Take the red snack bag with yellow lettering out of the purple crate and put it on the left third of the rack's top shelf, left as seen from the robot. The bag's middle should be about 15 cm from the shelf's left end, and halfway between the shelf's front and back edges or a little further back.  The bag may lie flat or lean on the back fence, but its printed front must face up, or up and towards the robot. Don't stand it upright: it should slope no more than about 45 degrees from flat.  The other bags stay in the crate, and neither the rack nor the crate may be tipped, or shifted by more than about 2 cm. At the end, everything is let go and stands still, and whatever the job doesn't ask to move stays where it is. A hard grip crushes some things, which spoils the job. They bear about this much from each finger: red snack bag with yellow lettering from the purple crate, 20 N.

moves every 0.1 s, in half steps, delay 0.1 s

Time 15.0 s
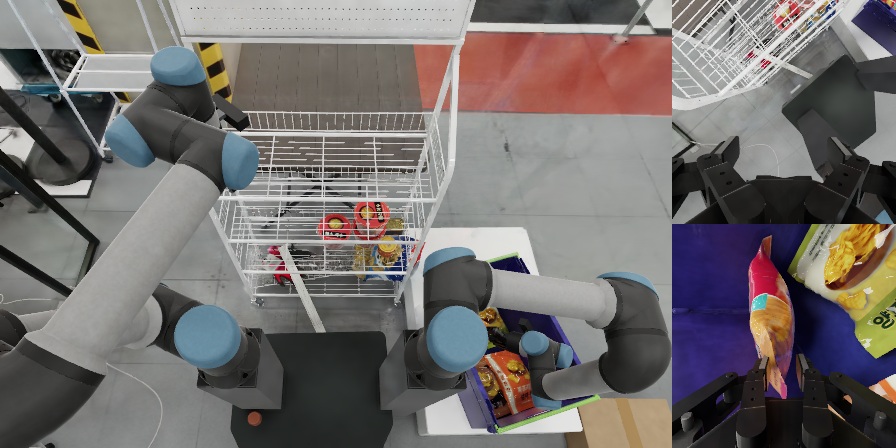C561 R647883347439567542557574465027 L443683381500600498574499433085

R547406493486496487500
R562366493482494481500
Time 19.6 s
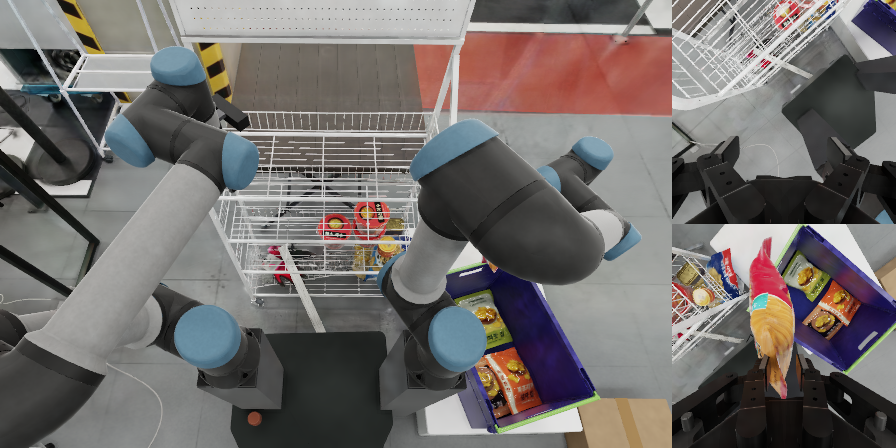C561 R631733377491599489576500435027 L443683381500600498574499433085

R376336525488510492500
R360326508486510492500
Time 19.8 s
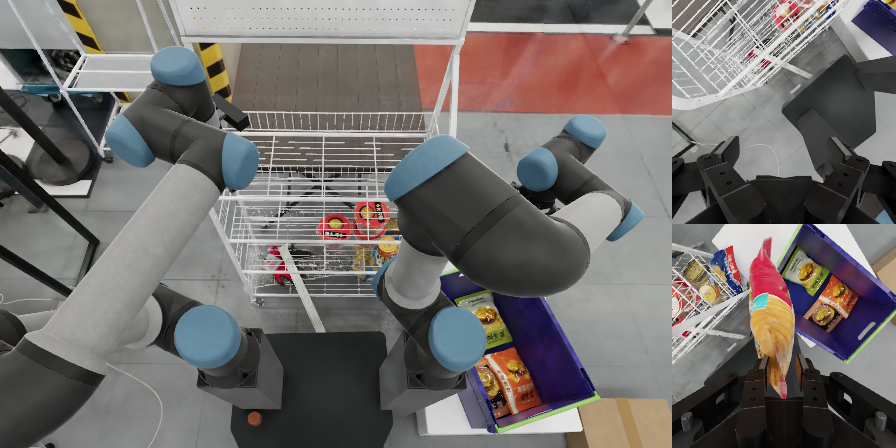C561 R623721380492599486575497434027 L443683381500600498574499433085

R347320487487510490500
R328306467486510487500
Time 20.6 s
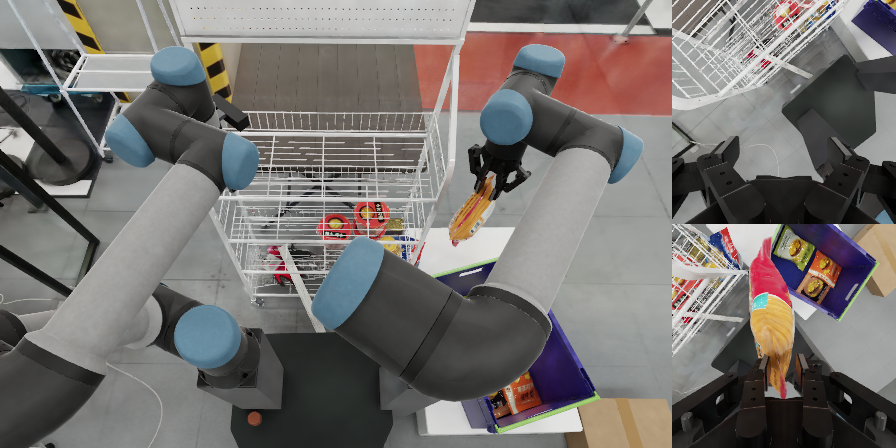C561 R587682372499597477568484429027 L443683381500600498574499433085

R369366374493508486500
R388386376495506487500
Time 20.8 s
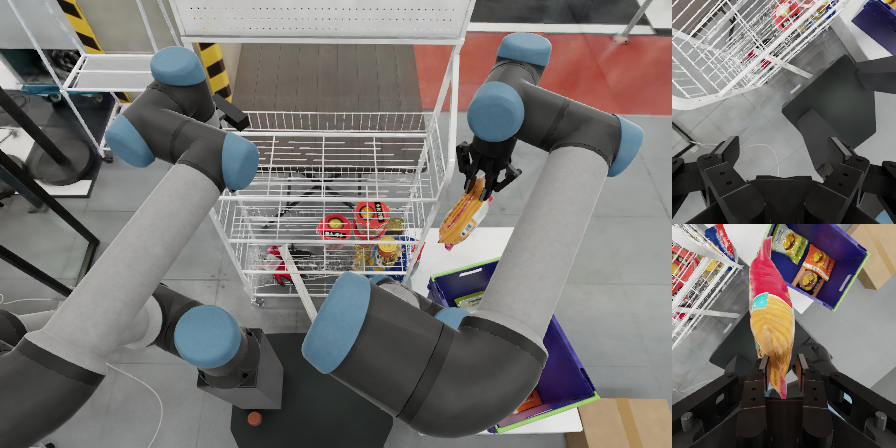C561 R578672365502597475567480428027 L443683381500600498574499433085

R407406387497506488500
R429426406498504490500
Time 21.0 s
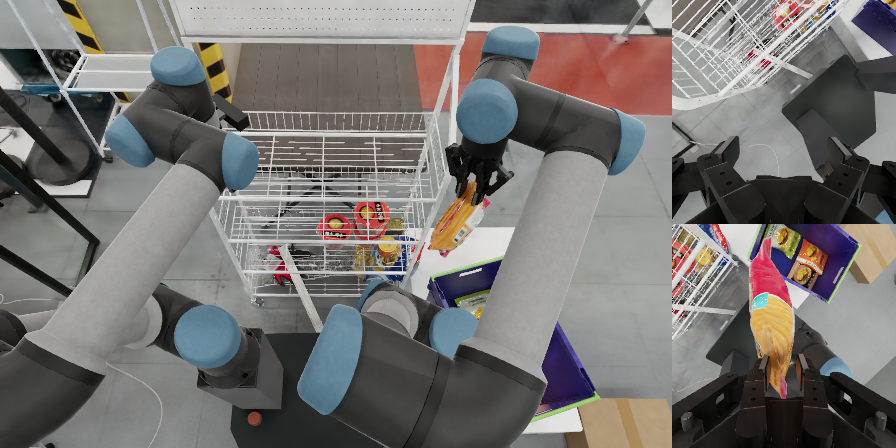C561 R571665358504596474565477427027 L443683381500600498574499433085

R449448428497502492500
R469466453
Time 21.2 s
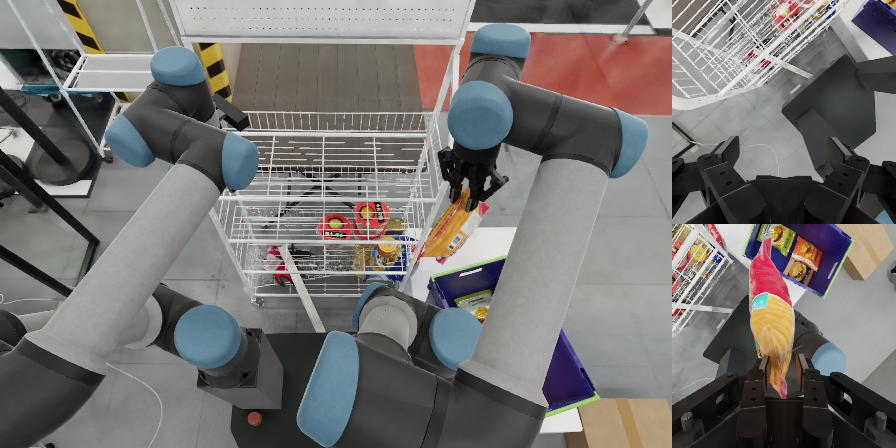C561 R566660352506596473564476427027 L443683381500600498574499433085

R484480473
R491490485
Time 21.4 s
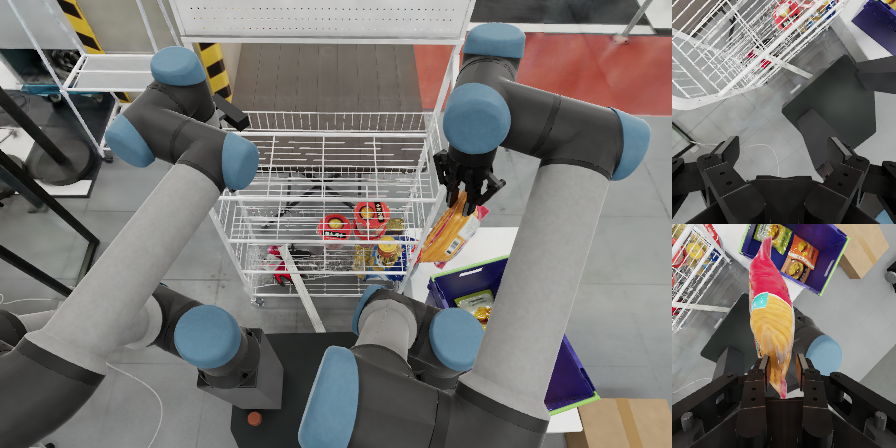C561 R564658349507596473563475427027 L443683381500600498574499433085

R496494494
R499496497
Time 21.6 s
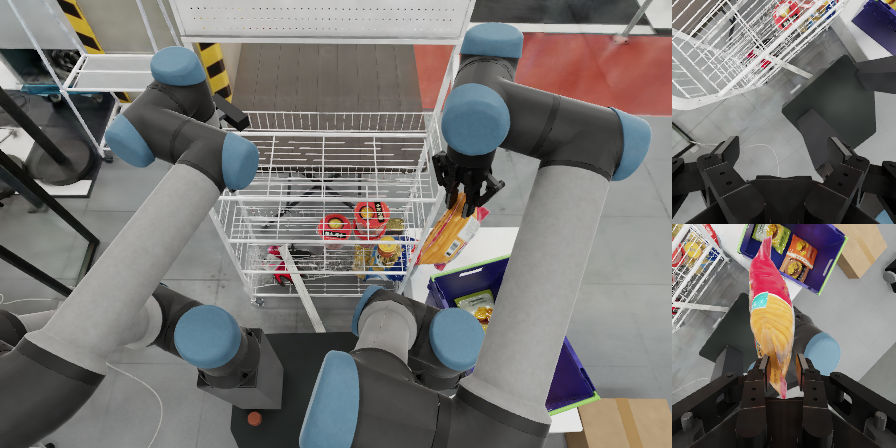C561 R563658348508596473563474427027 L443683381500600498574499433085

hold
hold
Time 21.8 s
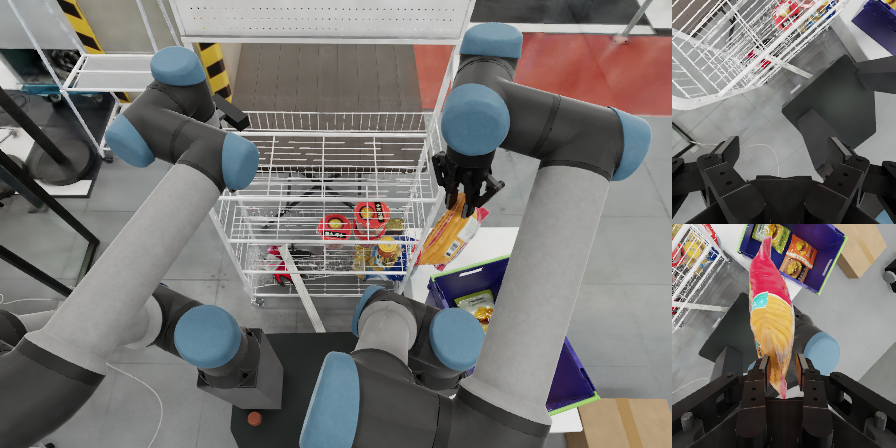C561 R563657348508596473563474427027 L443683381500600498574499433085

hold
hold
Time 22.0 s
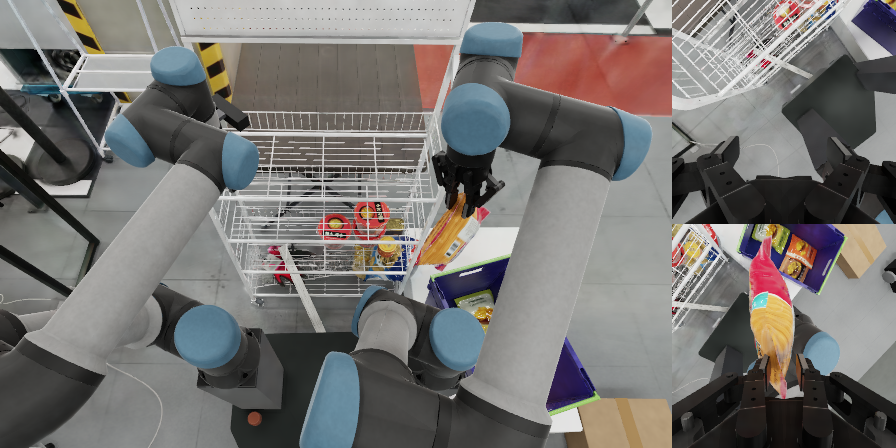C561 R563657347508596473563474427027 L443683381500600498574499433085

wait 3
R499500511
R496494542504498500500
R487486591511494501500
R469478653517490501500
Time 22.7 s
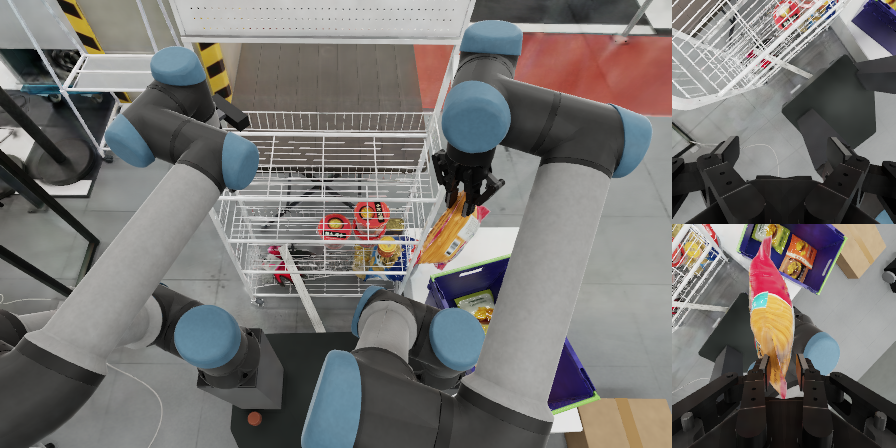C561 R563657349508596473563474427027 L443683381500600498574499433085

R441476715522484504500
R399482773528480506500
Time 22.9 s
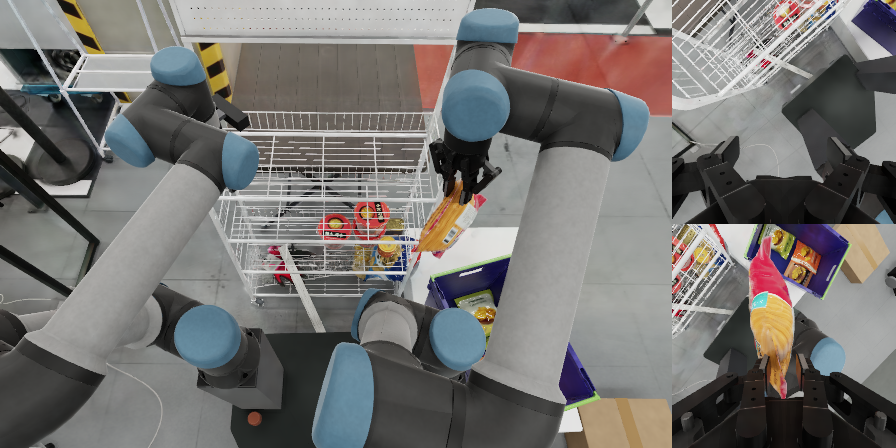C561 R562656357509597476565476428027 L443683381500600498574499433085

R407490726523484506500
R362502753524480509500
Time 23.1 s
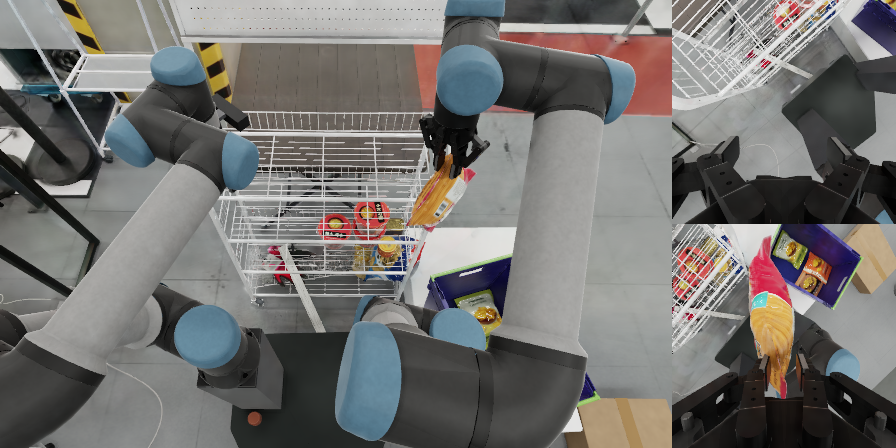C561 R558654371509598481568480429027 L443683381500600498574499433085

R387506684518486508500
R332522718521482512500
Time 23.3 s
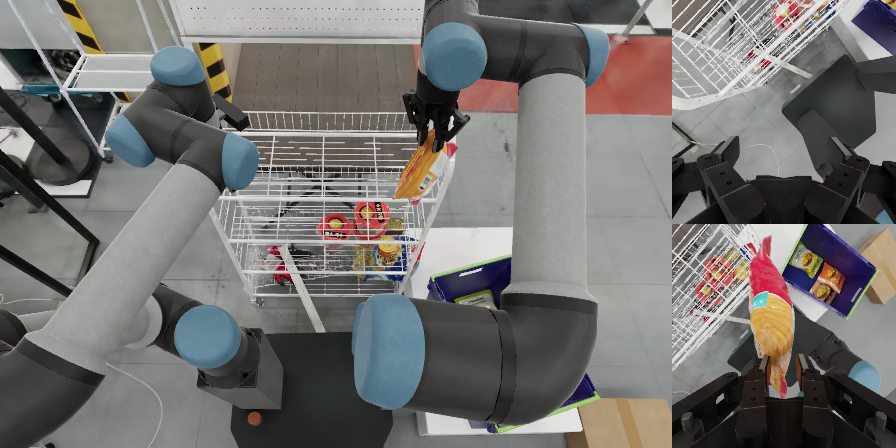C561 R551654386508599486571485431027 L443683381500600498574499433085

R363520664516486509500
R298540695518482513500
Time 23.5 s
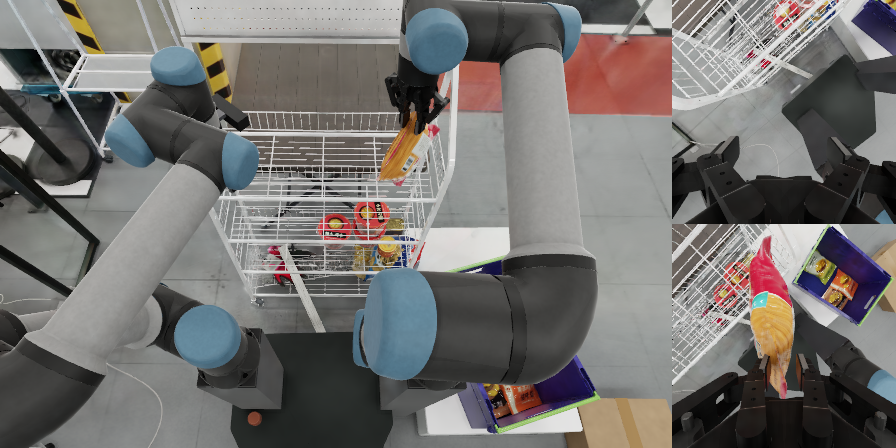C561 R543655398506599490573489433027 L443683381500600498574499433085

R336534647515486511500
R268556670517482516500
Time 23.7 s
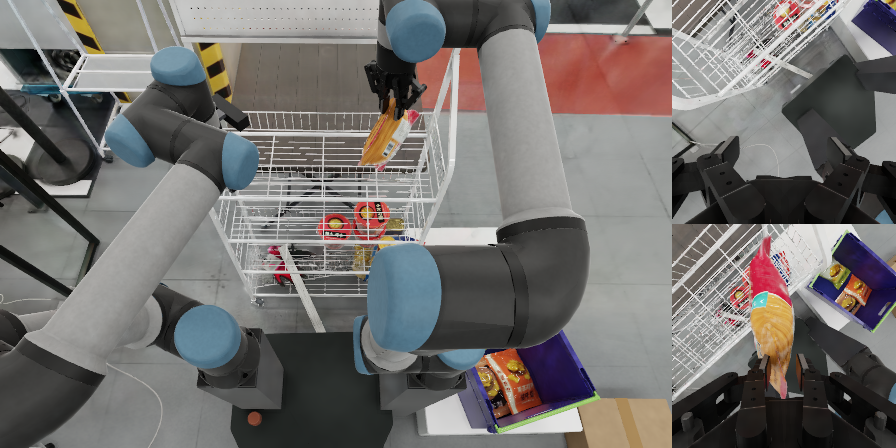C561 R533656408504600494575493435027 L443683381500600498574499433085

R314546626512486512500
R249568638514482517500
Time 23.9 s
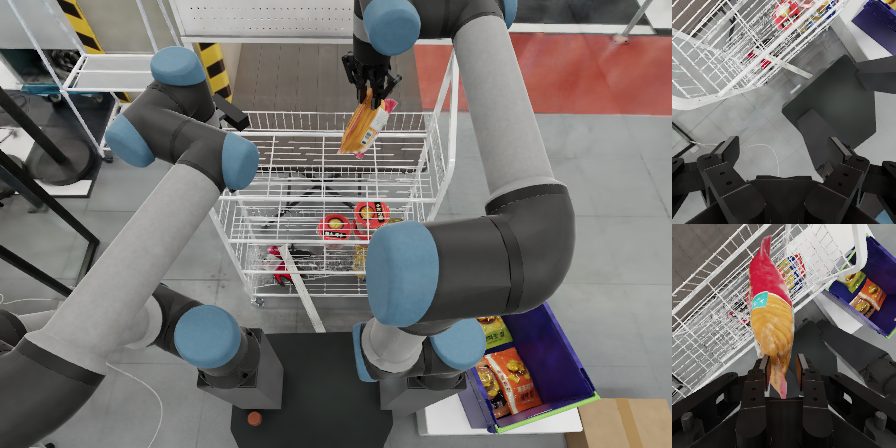C561 R522659418502600497578497437027 L443683381500600498574499433085

R303556599509486513500
R246576599512484517500
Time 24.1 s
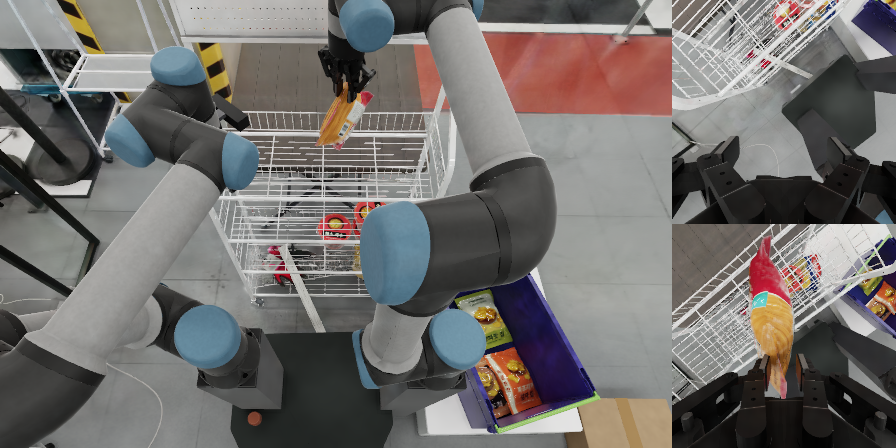C561 R509662426499600500580501440027 L443683381500600498574499433085

R303560570508488512500
R260578563509486515500
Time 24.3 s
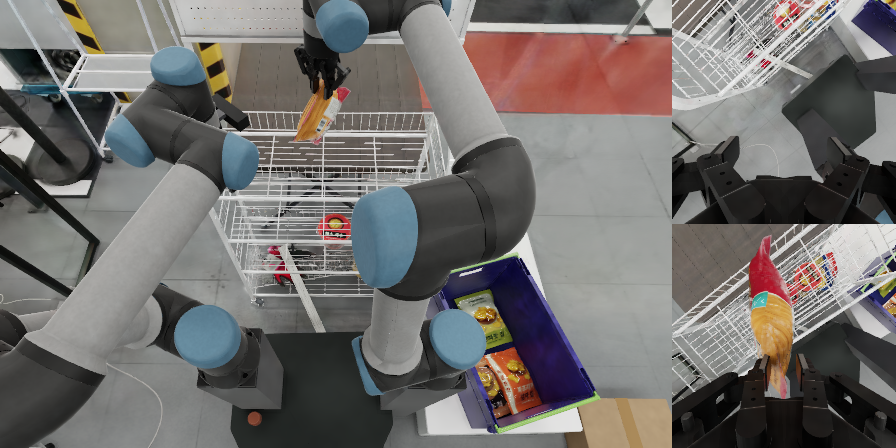C561 R496666432496600502582504442027 L443683381500600498574499433085

R243588551508484517500
R290572536507488514500
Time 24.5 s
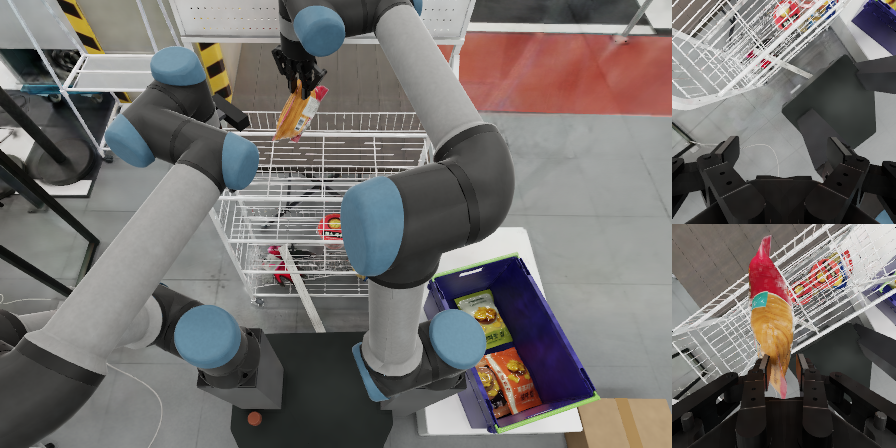C561 R482671436493600503583507445027 L443683381500600498574499433085

R300572523505488513500
R345556512504490511500
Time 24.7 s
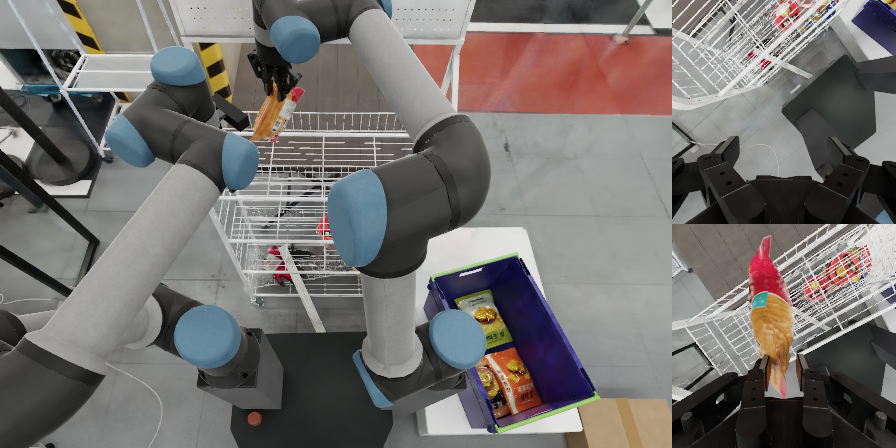C561 R468676439490599504584511447027 L443683381500600498574499433085

R392540505503494508500
R431526501502496505500
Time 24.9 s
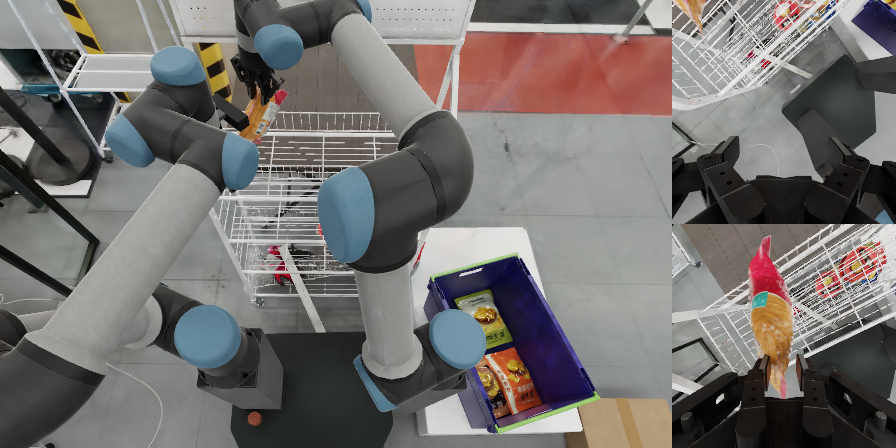C561 R459679440488599505585513449027 L443683381500600498574499433085

R461514500
R478506499
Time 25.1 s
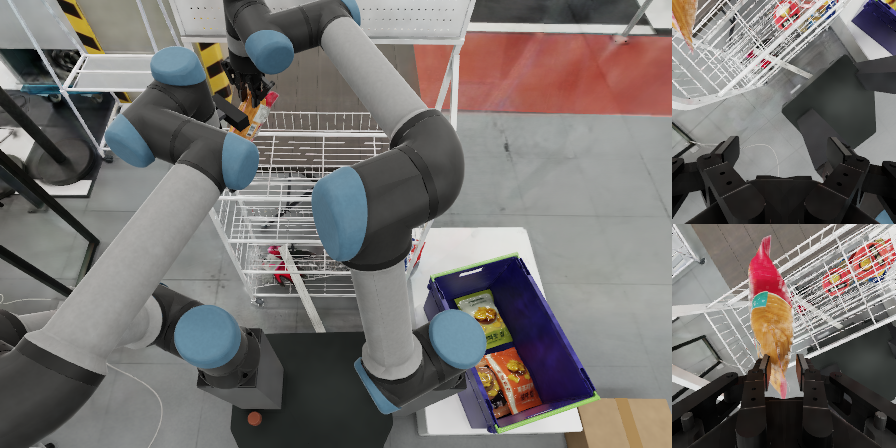C561 R454681440487599505586514450027 L443683381500600498574499433085

R488504501
R493502501
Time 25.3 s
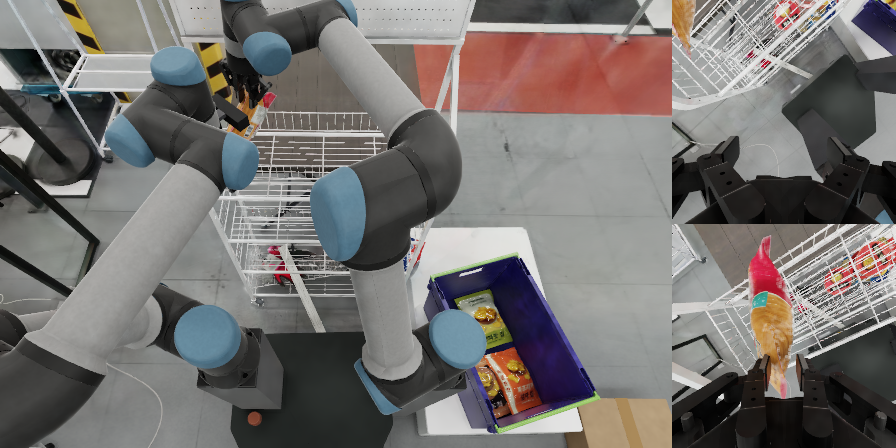C561 R453681440486599505586514450027 L443683381500600498574499433085

R496500500
hold
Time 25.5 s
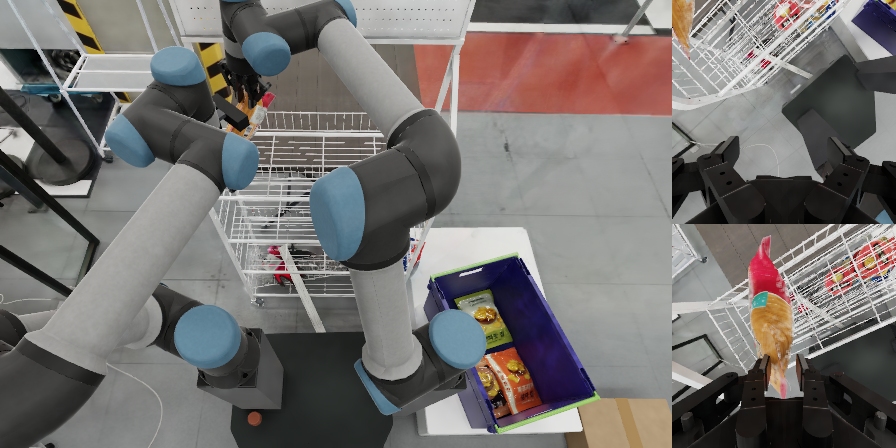C561 R452682440486599505586515450027 L443683381500600498574499433085

hold
hold
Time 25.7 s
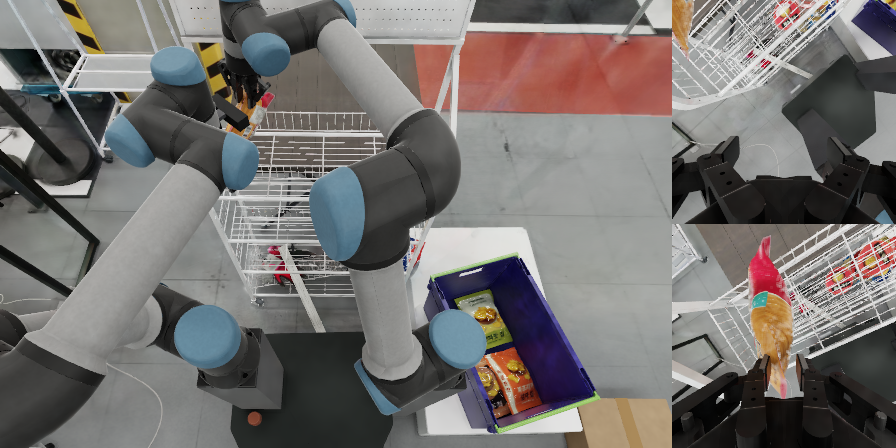C561 R452682440486599505586515450027 L443683381500600498574499433085

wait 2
R503512499501500503500
R505524498503500503500
R509534495504500506500
R511540494506502507500
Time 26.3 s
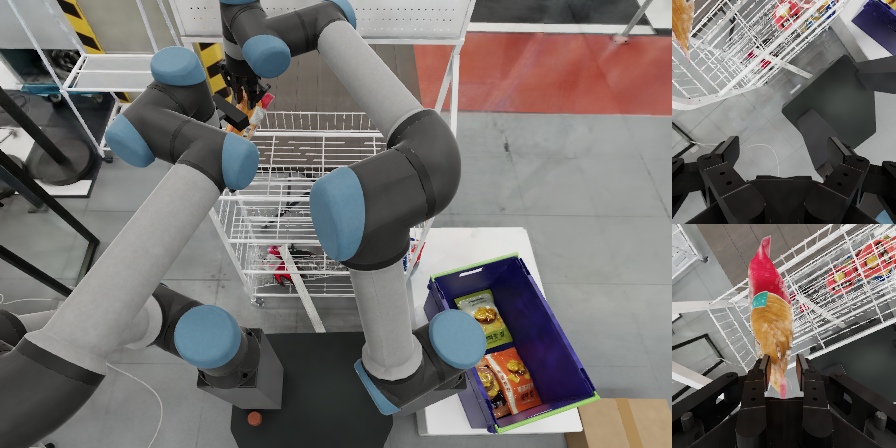C561 R452683440485599506585516451027 L443683381500600498574499433085

R513538495506502507500
R515538491507504508500
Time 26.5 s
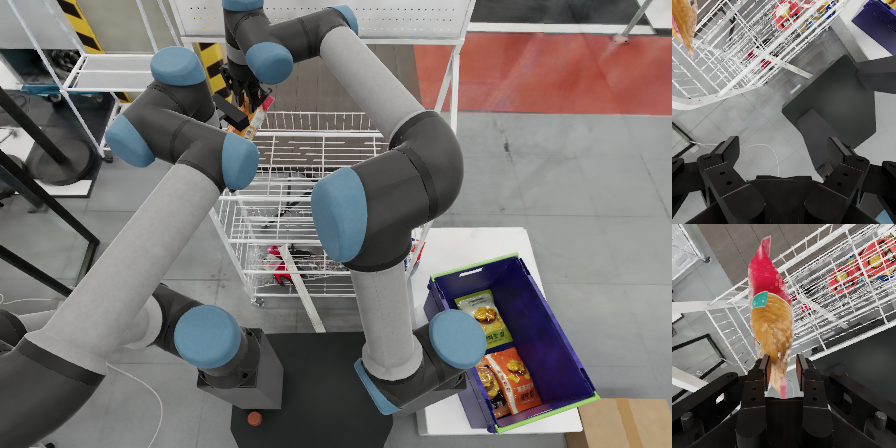C561 R452686440484598507585517451027 L443683381500600498574499433085

R519538487508506510500
R521538483510508511500
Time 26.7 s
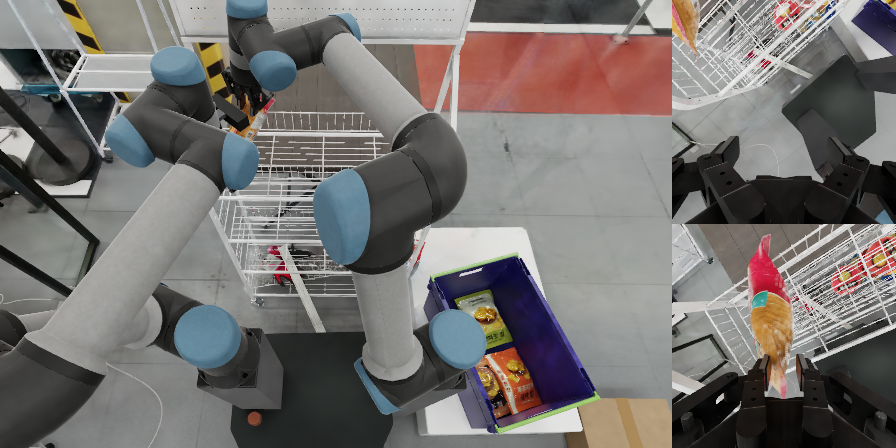C561 R452688439482598508585520450027 L443683381500600498574499433085

R524542482509508513500
R526544481509510513500
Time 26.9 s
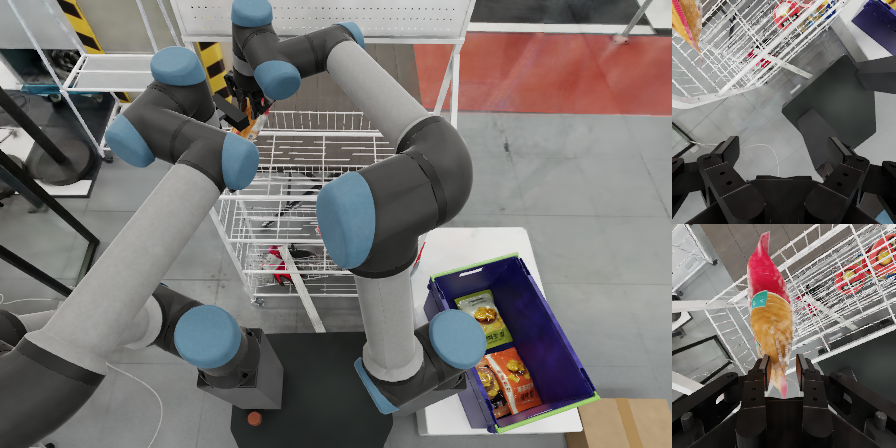C561 R453689438479597510583523450027 L443683381500600498574499433085

R527546484509510513500
R531544481511512514500
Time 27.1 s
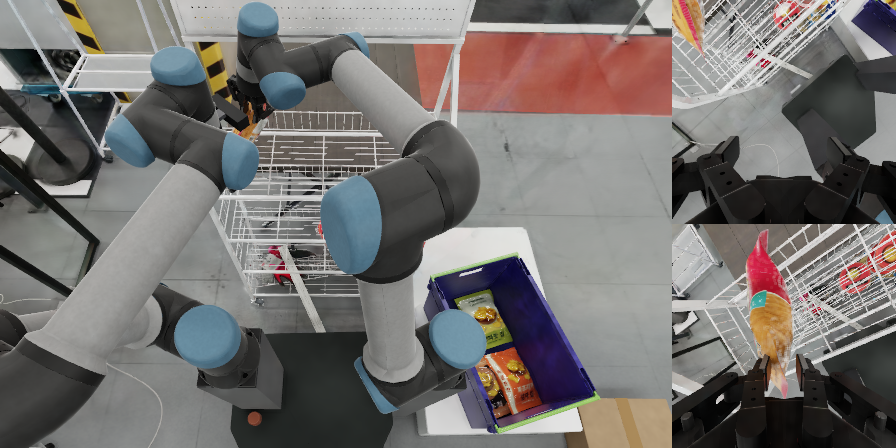C561 R454691437476596513582527449027 L443683381500600498574499433085

R532542479510514516500
R535540476512514517500
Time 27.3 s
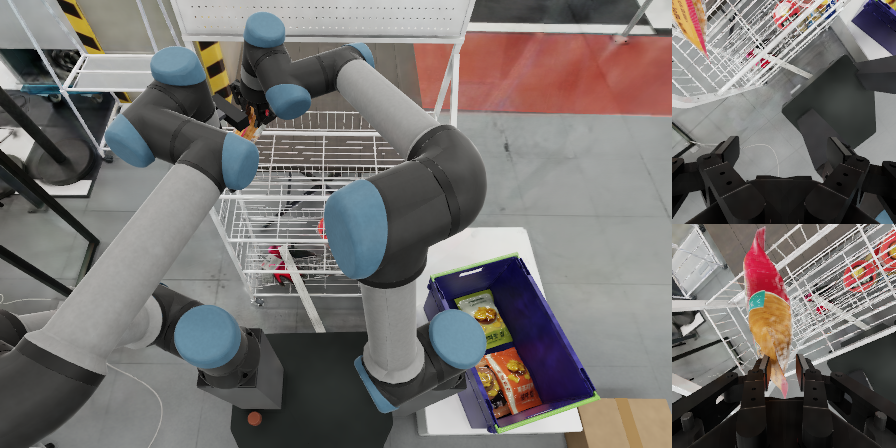C561 R455693435474595516580531448027 L443683381500600498574499433085

R536538475512516517500
R536536475512516517500
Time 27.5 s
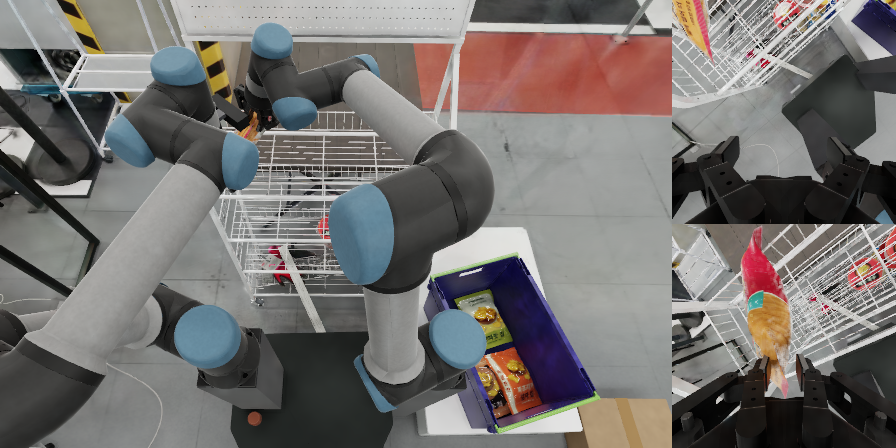C561 R456695434470594519577535447027 L443683381500600498574499433085

R534534474512516517500
R532534473512516517500
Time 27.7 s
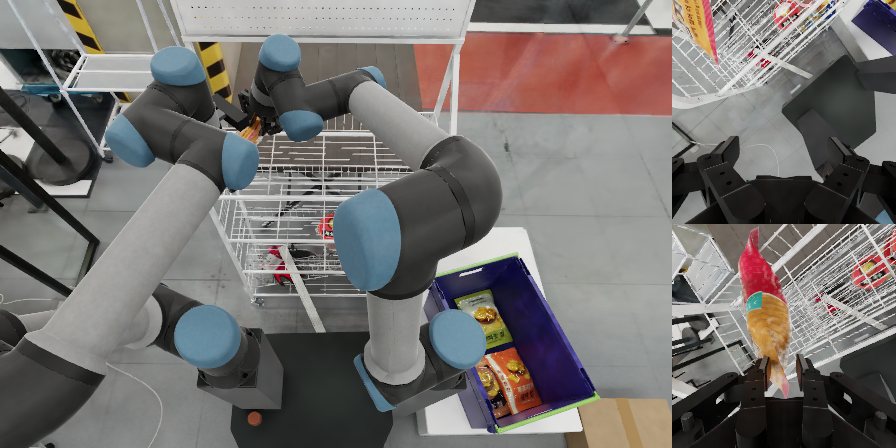C561 R457697432467592522574539446027 L443683381500600498574499433085

R529534470514516517500
R528532469514514517500
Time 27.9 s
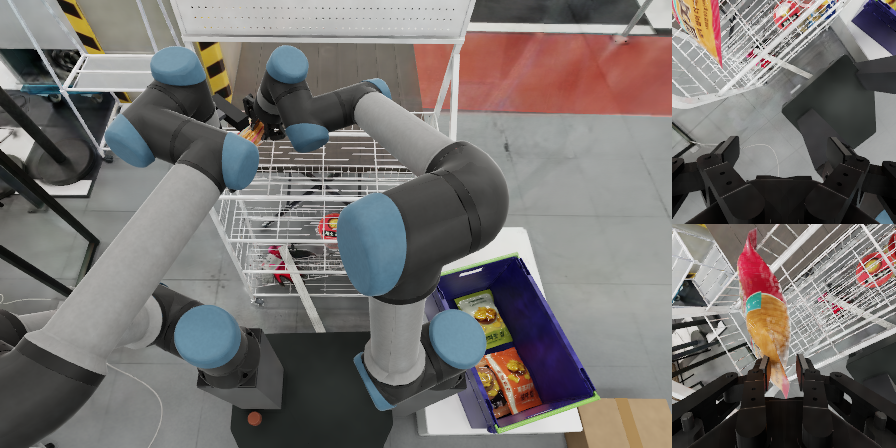C561 R459699430465590526571543445027 L443683381500600498574499433085

R527532466514514517500
R521524474511510514500
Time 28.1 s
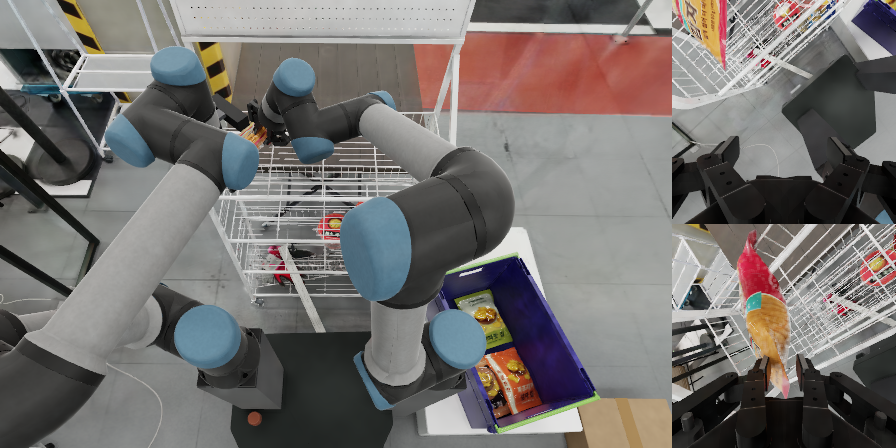C561 R460701429462588529568548444027 L443683381500600498574499433085

R519524473511510514500
R517524473511510514500
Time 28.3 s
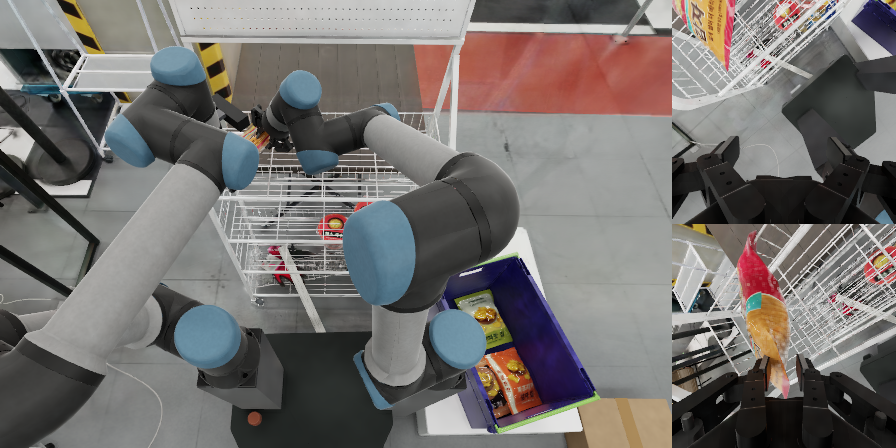C561 R462703427460586532565551444027 L443683381500600498574499433085

R518526471513510515500
R519530469515510516500
